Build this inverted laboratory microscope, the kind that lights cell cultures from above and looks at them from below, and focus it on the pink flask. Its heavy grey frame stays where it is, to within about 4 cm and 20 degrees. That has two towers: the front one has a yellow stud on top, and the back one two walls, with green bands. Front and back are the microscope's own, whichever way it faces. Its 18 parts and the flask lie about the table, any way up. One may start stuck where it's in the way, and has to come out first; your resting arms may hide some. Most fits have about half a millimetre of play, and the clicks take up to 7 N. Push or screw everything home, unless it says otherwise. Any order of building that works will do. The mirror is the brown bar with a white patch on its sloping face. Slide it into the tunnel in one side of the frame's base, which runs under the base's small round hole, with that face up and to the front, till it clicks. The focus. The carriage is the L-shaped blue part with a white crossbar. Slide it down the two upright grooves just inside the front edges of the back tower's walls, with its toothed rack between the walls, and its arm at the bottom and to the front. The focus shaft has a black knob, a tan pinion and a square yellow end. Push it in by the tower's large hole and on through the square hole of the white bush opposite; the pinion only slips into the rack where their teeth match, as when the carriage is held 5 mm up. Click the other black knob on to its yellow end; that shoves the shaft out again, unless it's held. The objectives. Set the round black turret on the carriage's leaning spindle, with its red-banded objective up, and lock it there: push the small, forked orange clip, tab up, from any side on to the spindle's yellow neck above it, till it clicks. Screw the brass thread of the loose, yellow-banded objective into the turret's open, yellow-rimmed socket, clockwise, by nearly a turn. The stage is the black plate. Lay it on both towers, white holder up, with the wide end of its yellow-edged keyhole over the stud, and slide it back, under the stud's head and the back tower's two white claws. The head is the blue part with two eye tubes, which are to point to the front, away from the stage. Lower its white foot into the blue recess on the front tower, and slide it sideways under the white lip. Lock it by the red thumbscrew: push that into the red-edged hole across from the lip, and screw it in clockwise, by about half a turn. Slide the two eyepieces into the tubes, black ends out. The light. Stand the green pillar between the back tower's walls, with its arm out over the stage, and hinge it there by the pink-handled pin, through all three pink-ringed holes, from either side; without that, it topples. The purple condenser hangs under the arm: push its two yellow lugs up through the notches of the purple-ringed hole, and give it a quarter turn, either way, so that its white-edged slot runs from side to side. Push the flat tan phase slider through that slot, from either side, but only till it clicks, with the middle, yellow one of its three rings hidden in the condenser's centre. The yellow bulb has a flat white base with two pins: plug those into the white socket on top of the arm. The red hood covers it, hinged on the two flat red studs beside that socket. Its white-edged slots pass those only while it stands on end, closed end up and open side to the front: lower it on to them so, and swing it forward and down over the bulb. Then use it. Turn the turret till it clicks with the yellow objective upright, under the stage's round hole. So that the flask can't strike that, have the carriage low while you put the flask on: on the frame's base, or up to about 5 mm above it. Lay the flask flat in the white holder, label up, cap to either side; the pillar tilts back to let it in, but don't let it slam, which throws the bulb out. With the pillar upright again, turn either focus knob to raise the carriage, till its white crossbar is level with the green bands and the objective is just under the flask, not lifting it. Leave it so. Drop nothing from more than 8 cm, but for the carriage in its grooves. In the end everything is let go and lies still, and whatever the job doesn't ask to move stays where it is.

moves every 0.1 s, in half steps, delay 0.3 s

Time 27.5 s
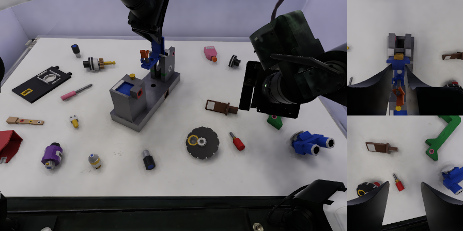C549 R556589332516571569598498480061 L493574383532572562590497456022

L499500497
L499500497
L499498497
L499500497
L499500497
